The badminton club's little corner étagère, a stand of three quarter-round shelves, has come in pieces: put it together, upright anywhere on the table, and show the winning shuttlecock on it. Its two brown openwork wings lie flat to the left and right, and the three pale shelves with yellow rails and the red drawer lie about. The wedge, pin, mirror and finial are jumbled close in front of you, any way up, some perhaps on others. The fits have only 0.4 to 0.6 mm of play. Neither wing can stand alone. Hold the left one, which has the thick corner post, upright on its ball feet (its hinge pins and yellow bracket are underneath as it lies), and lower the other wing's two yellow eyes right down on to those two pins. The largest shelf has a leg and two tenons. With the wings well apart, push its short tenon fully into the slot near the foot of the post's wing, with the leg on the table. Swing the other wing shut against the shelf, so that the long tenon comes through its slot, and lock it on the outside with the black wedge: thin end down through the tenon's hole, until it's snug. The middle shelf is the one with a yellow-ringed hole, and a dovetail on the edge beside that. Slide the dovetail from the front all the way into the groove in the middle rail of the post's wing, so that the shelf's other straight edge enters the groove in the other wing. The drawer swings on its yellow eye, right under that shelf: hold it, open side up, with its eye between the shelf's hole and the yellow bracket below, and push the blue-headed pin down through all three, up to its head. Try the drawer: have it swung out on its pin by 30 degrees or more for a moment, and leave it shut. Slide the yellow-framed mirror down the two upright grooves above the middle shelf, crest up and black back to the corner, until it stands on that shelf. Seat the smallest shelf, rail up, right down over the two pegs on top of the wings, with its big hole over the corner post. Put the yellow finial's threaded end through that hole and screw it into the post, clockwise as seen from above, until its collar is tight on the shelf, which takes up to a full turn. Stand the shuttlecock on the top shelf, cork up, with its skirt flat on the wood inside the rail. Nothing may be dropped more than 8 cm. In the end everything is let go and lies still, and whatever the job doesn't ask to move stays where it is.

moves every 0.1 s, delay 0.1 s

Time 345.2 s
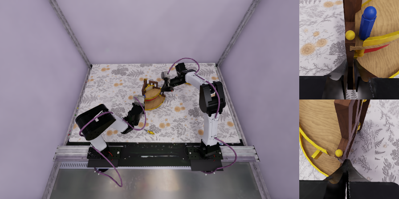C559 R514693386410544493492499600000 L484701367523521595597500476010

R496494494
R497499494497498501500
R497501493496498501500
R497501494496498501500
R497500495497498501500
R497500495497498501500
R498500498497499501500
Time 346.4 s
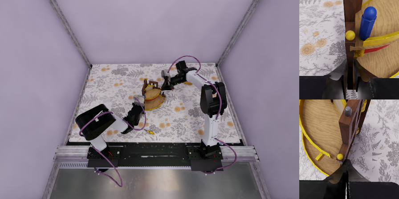C559 R514689386410543493492498600000 L484701367523521595597500476010

R505507508
R505508508
R505508508
R505508508
R505508508
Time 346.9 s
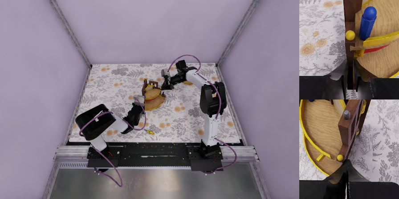C559 R514689386410543492491500600000 L484701367523521595597500476010

R505508508
R505507507
R505507506
R504505505501502498500
R503503505502502498500
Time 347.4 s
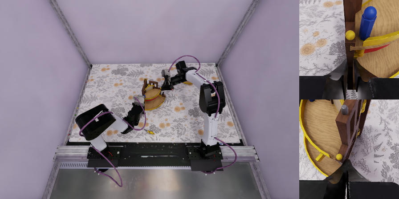C559 R513691386409540490490502600000 L484701367523521595597500476010

R503502505502502498500
R503502505502502498500
R503502504502502498500
R503502504502502498500
R503502503
R503501501
hold
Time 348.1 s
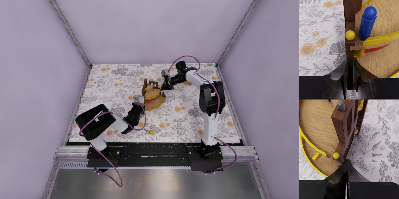C559 R514692388409542492492500600000 L484701367523521595597500476010

R501498499
R500497499
R500496499
R499495499
R499495500
R499495500
R499495500
R499495500 L500501500499500500514
R499495500 L500501500499500500512
